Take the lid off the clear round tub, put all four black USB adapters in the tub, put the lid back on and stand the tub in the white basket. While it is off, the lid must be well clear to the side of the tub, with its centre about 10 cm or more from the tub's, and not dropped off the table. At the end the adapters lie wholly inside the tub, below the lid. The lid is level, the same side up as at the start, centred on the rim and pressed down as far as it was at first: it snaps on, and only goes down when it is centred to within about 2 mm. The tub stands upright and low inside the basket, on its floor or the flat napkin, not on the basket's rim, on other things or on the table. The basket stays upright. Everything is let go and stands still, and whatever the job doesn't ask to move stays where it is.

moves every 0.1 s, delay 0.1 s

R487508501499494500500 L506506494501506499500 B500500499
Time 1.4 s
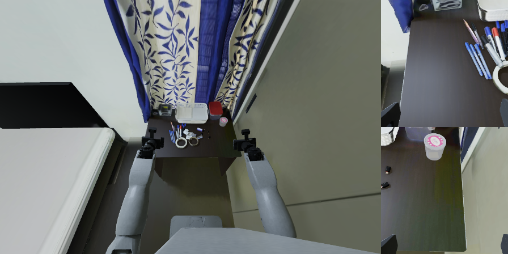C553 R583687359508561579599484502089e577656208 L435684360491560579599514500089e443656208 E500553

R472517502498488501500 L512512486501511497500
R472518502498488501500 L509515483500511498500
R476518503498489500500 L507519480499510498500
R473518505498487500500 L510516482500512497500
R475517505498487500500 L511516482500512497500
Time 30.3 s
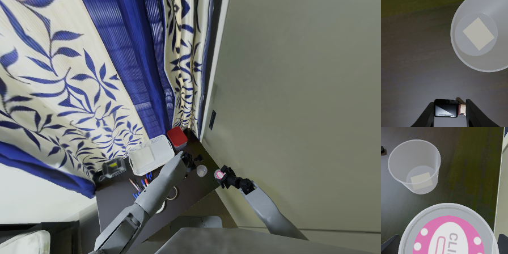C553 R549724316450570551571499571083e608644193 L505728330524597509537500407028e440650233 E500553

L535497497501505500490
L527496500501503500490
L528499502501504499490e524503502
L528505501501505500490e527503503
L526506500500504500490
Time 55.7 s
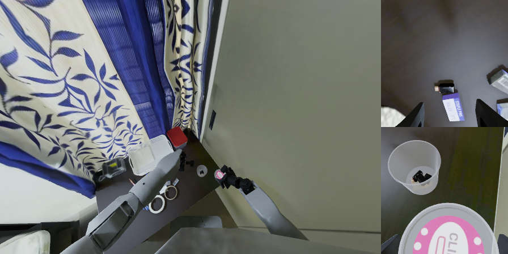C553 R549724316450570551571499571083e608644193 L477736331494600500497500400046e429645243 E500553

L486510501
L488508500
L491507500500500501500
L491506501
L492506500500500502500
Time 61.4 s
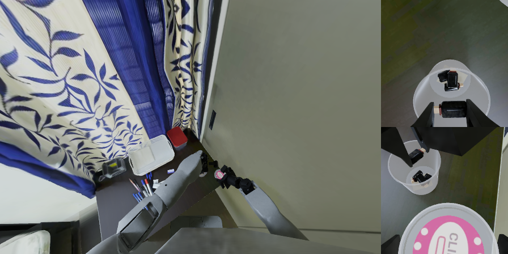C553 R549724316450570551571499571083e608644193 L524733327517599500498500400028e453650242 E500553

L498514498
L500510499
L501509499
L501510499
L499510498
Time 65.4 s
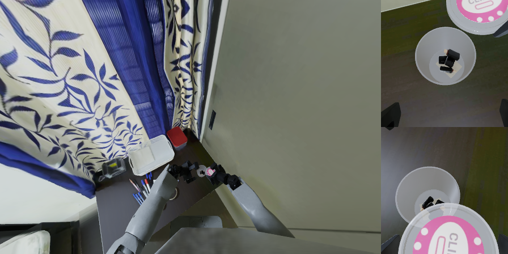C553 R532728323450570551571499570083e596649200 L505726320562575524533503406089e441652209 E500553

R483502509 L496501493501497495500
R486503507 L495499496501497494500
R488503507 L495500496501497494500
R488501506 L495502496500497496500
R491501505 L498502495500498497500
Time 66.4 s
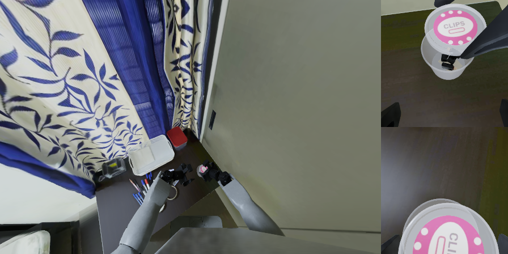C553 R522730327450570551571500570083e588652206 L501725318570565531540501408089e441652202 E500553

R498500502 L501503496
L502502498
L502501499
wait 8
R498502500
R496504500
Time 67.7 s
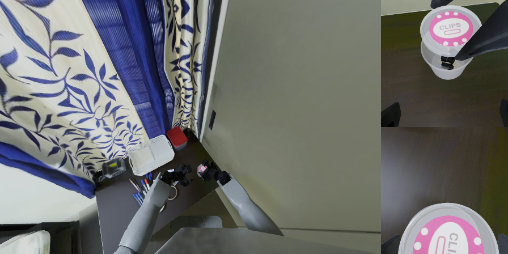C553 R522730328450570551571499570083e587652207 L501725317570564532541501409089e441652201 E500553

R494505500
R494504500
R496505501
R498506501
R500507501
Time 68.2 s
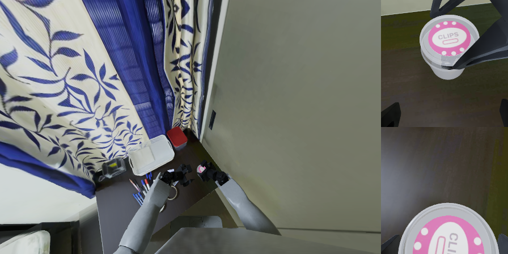C553 R520733328451570551571500570083e585652208 L501725317570564532541501409089e441652201 E500553

R500508501
R500508500
R501508500
R501506499
R502508498499500499500
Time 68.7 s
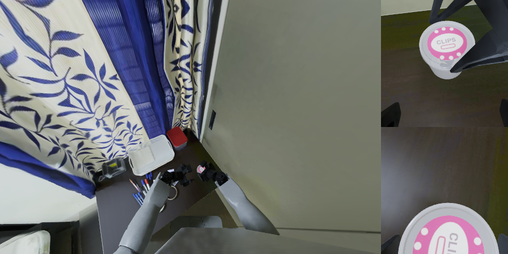C553 R519735329450569552571499570083e584653209 L501725317570564532541501409089e441652201 E500553

R503510496498500498500
R503511495497500498500
R504510495497500498500
R504509494
R504508494
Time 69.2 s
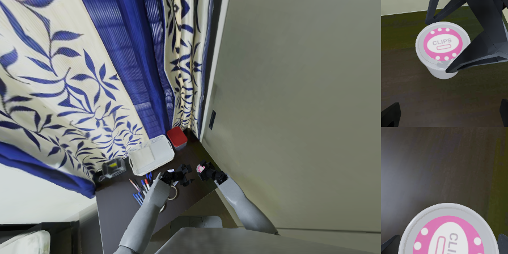C553 R519737329451570551571499570083e584653210 L501725317570564532541501409089e441652201 E500553

R502505495
R503506495
R502505495
R502505495
R502505495
R501504496
R501504496
R501504496
R501504496
R501504496
R501504496
R502504496
R501504496
R501504496
R501504496
R500500497
R499497498
R499497498499500499514
R499498498500500500508
R499498500501500501506
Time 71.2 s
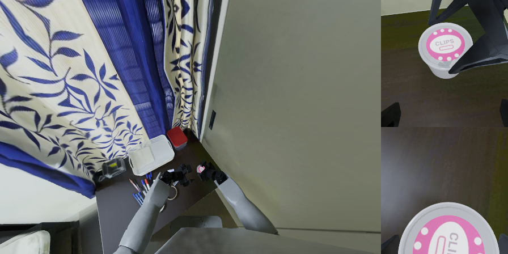C553 R520738328452573549572500570089e584653210 L501725317570564532541501409089e441652201 E500553

R497494504
R497491507503499502500
R496490508503499502500
R508488496
R519485484
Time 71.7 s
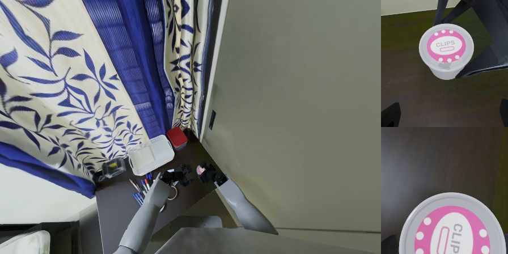C553 R519737327451572549571499571089e586652208 L501725317570564532541501409089e441652201 E500553

R517491483
R521497477
R521489476
R516484479
R519487477
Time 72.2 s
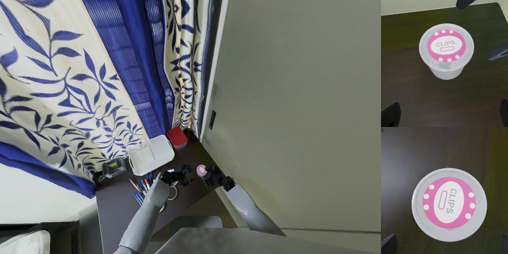C553 R529730318451571550571499571089e594650198 L501725317570564532541501409089e441652201 E500553

R520487480
R517486482
R511491486
R509493488
R507492491
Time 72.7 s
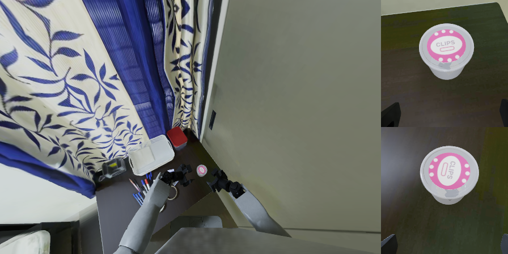C553 R536726310451572550571499571089e601646190 L501725317570564532541501409089e441652201 E500553

R508493492
R507495493
R505495494
R504495494
R504495495
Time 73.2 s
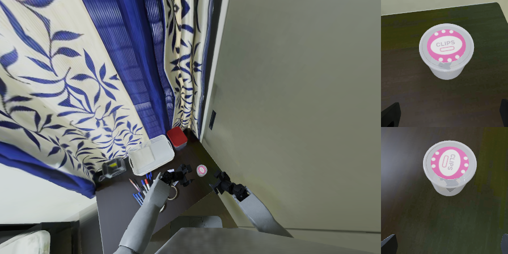C553 R539723307451572550571499571089e604644187 L501725317570564532541501409089e441652201 E500553

R504496494
R503496496
R502497498
hold
hold
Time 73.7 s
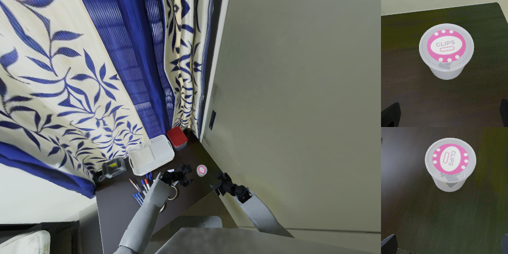C553 R541722306451572550571499571089e605643185 L501725317570564532541501409089e442652201 E500553

hold
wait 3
L511508505498500504500
L523515511496500507500
L524511512497501505500
L526506518499500504500
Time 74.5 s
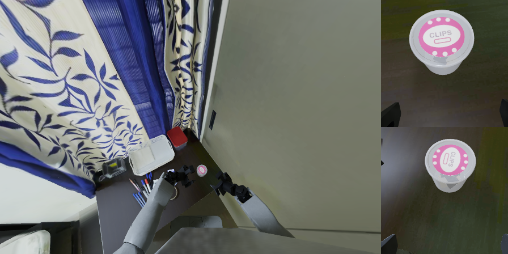C553 R541722306451572550571500571089e606643185 L507731317565570528540498408089e445653205 E500553

L522510518499500506500
L520514516498500507500
L523508513498500504500
L519504511
L514503510
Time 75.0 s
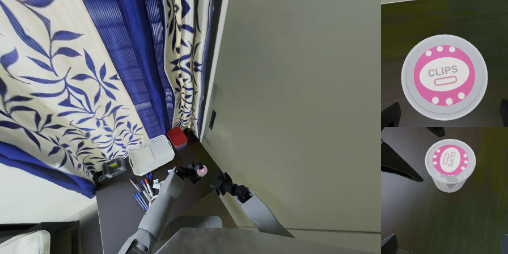C553 R541722306451572550571500571089e606643185 L517736324559576526541500409089e452654213 E500553

L507502507
L506501506
L506501506
L508500506
L509500505
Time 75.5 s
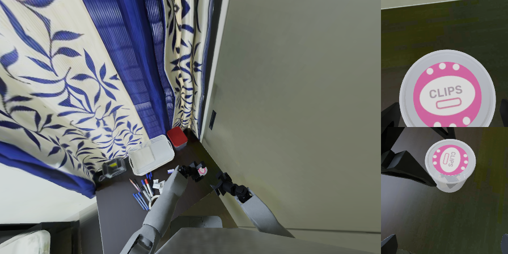C553 R541722306451572550571500571089e606643185 L520738326559576526541499409089e456654216 E500553

L508500506
L508500505
L506499505
L503499504500500501479
L501499503500500501479
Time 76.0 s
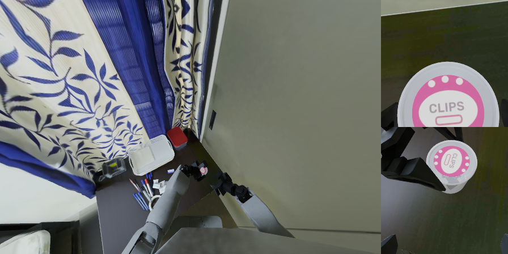C553 R541722306451572550571500571089e606643185 L522738327559576526541500409084e458654218 E500553

L500499502501500500485
L500499502501500500485
L499499502500500500485
hold
hold
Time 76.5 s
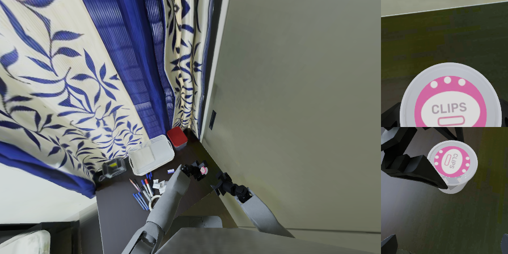C553 R541722306451572550571500571089e606643185 L522738328559577527541500409084e457654218 E500553

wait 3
L488484506500497500490
L476468512500494500490
L466456518501492500490
L460457517501492501490
L459459516501492500490
L459464515500492500490
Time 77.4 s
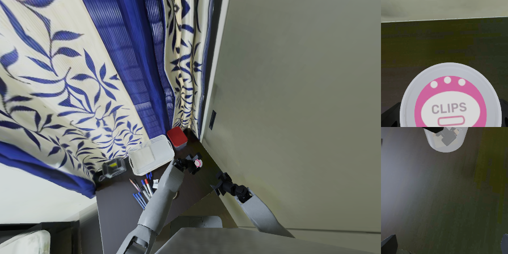C553 R541722306451572550571500571089e606643185 L508718337555576535552501415084e451654216 E500553

L461476514499492500490
L466484514500494500490
L469488513500495500490
L480492508499497500490
L479495509500497500490
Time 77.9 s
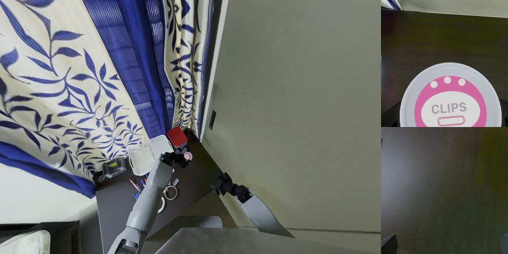C553 R541722306451572550571500571089e606643185 L491711343550577539561500421084e446653216 E500553

L472495514500495500490
L466495517500494500490
L473497513500496500490
L475498512500497500490e487497508
L473500512500497500490e487497509
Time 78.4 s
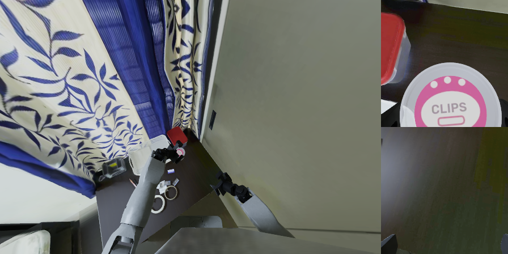C553 R541722306451572550571500571089e606643185 L478708349548576543567500426084e442652219 E500553

L466500516500495500490
L473499513500496501490
L475498513500497500490
L474499513500496500490
L468498517500495500490
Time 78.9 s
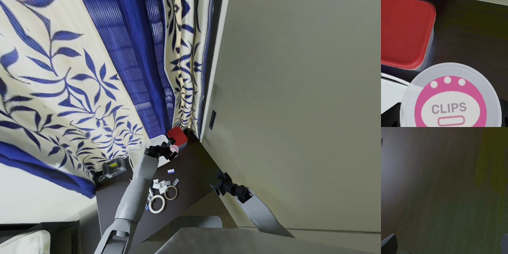C553 R541722306451572550571500571089e606643185 L466708355545577546572500430084e438651223 E500553

L474498512500496500490
L474498513501497500490
L471499514501496500490
L466499517500495500490
L474498513500496500490
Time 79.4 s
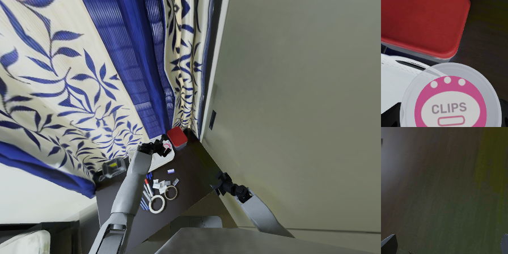C553 R541722306451572550571500571089e606643185 L451708362541577549577500436084e436650228 E500553

L474497514500496500490
L472499515500496500490
L467500517500495500490
L474498513501496500490
L481511509
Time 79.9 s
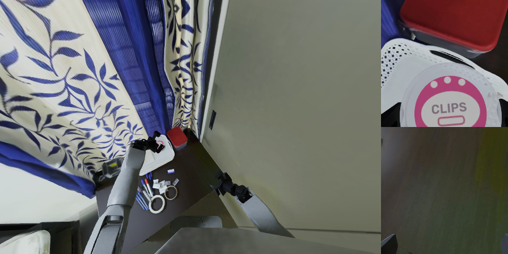C553 R541722306451572550571500571089e606643185 L436708369537577553582500442084e433648235 E500553

L488527506500499500490
L490536505
L496536503
L501532503
L503529501
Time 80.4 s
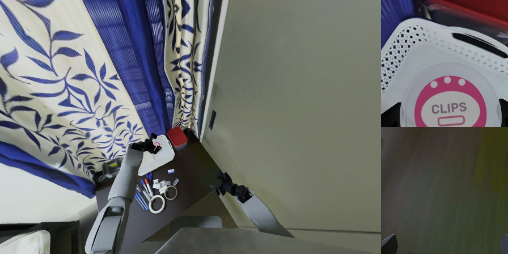C553 R541722306451572550571500571089e606643185 L432723371536577553582500443084e433647241 E500553

L504522500
L502516501
L501514501
L501511502
L502507502
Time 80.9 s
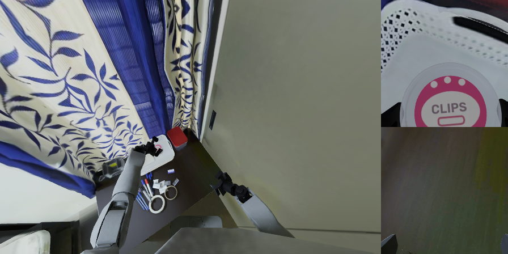C553 R541722306451572550571500571089e606643185 L432732371536577553582500443084e435646245 E500553

L502506501
L502507501
L502508500
L503507500
L502507501
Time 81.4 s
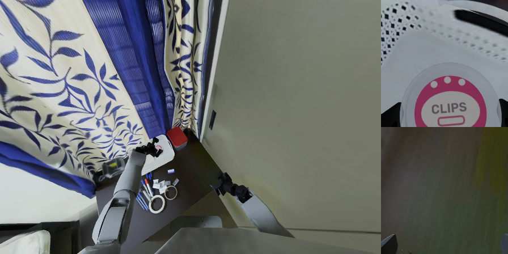C553 R541722306451572550571500571089e606643185 L432735371536577553582500443084e436645247 E500553

L502505501
L502502501
L502500501
hold
hold
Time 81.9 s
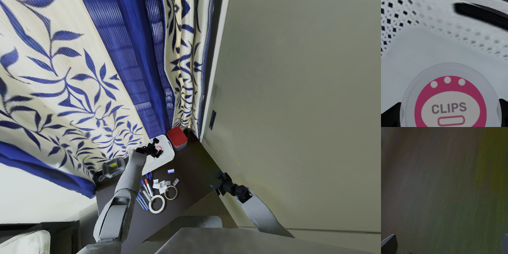C553 R541722306451572550571500571089e606643185 L432737371537577552582500443084e437645249 E500553

hold
L500500500500499500514
L500500499500499500507
L501500499500500500506
hold
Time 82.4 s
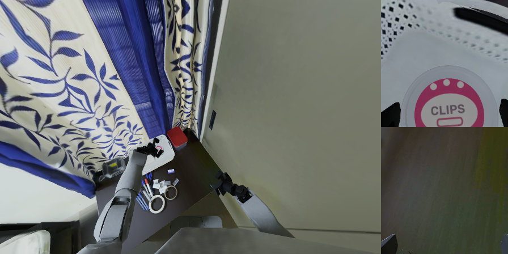C553 R541722306451572550571500571089e606643185 L433736372536576553582500443089e437645248 E500553

hold
L499501499
hold
L495488494
L492476489
L487470482
L481470478
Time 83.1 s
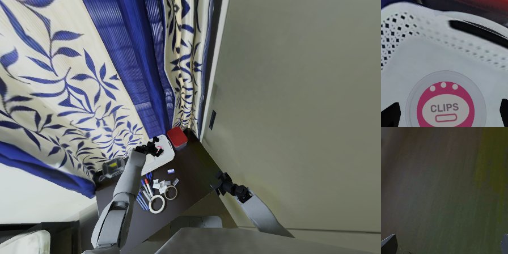C553 R541722306451572550571500571089e606643185 L432728369537576553582500443089e434647241 E500553

L479464472
L478457468
L477455468
L477459468
L487477480
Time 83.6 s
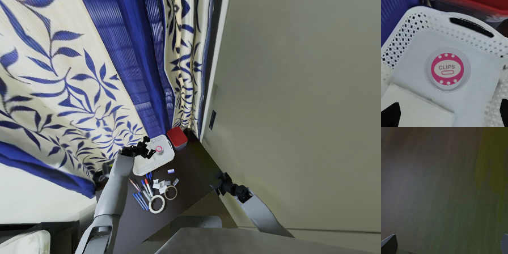C553 R541722306451572550571500571089e606643185 L422707356536576553583500444089e426648224 E500553

L496494491
L502503498
L503502499
hold
hold
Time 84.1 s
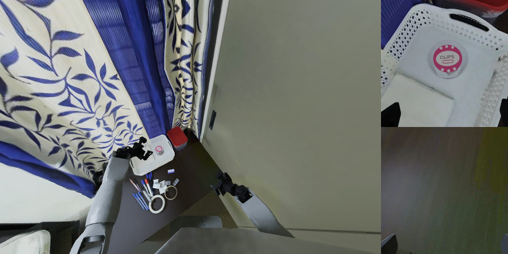C553 R541722306451572550571500571089e606643185 L421705354536576553582501443089e423647219 E500553

hold
hold
hold
hold
hold
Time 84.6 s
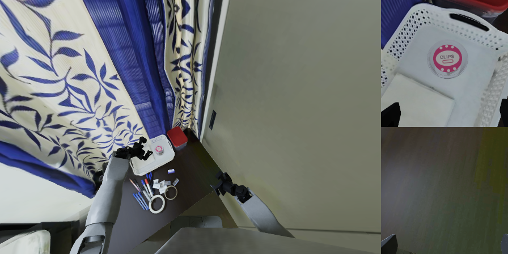C553 R541722306451572550571500571089e606643185 L421705354536577553582501443089e423647219 E500553

hold
hold
hold
hold
hold
